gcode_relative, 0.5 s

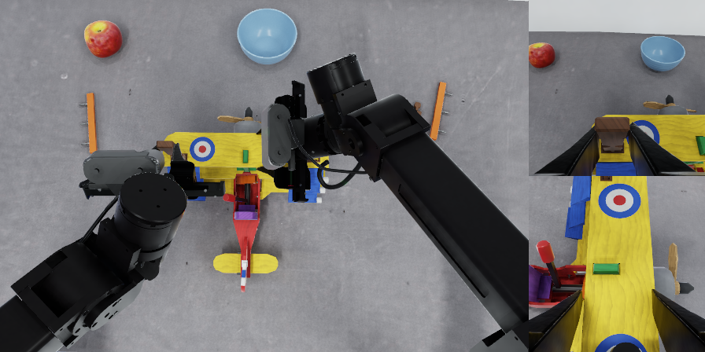R 399 -6 155, 14 65 -75, 98 0 19, 54. L 363 128 229, 87 0 -50, 0 -100 1, 23. Camera 145 -8 766, 32 0 -95, 1 -100 0

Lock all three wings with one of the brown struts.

T1 G91 G1 X0.0 Y0.0 Z0.0 A0.0 B0.0 C0.0 S42.4
T2 G91 G1 X0.7 Y0.5 Z-7.5 A0.0 B0.0 C0.0 S11.5
